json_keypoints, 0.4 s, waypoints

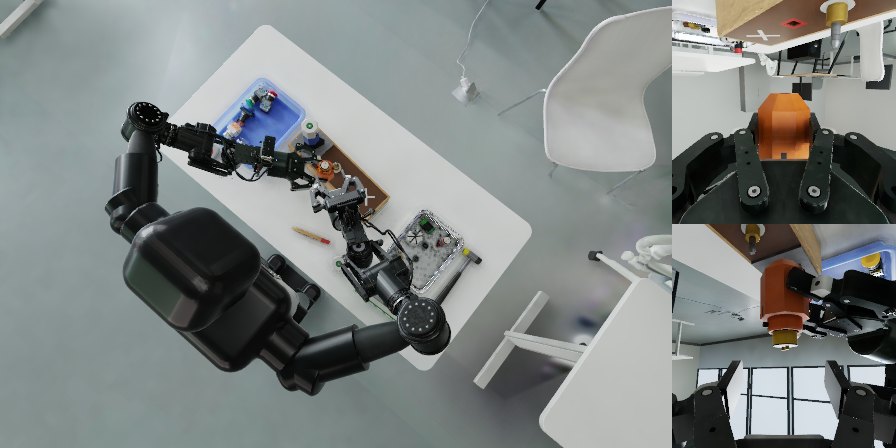R 375 12 275, 46 74 -50, -85 53 1, 65. L 396 52 188, 57 -79 -24, 81 58 0, 49. Camera 143 -203 1316, 14 11 -98, 65 -76 0
{"right": {"points": [319.6, -76.7, 334.8, 411.0, -11.1, 275.1, 338.9, 34.4, 275.6]}, "left": {"points": [328.5, 146.3, 216.9, 424.5, 72.1, 187.5, 368.3, 31.6, 187.7]}}

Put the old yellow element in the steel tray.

{"right": {"points": [331.2, -60.2, 322.2, 412.3, 11.7, 262.0, 359.4, 44.8, 262.5]}, "left": {"points": [328.4, 146.2, 216.9, 406.8, 59.3, 187.6, 386.0, 44.3, 187.7]}}
